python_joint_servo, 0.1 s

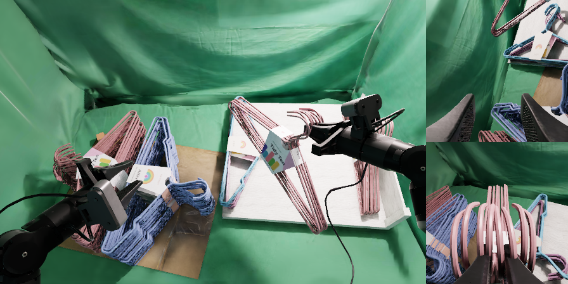R joints -1 78 -86 49 57 -35, 361 -166 398, 65 62 -44, 53 -78 -33, 9. L joints -1 52 -76 -35 61 94, 241 214 422, 76 -53 -38, -58 -27 -77, 40. Camera 2 3 910, 54 8 -84, 3 -100 -8
right.servo_j([-0.014, 1.366, -1.505, 0.856, 0.995, -0.616])
right.gripper.move(0.009)
left.servo_j([-0.012, 0.912, -1.332, -0.612, 1.058, 1.647])
left.gripper.move(0.040)

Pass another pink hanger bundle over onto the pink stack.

right.servo_j([0.018, 1.311, -1.504, 0.964, 1.036, -0.632])
right.gripper.move(0.000)
left.servo_j([-0.078, 0.926, -1.359, -0.595, 1.097, 1.691])
left.gripper.move(0.039)
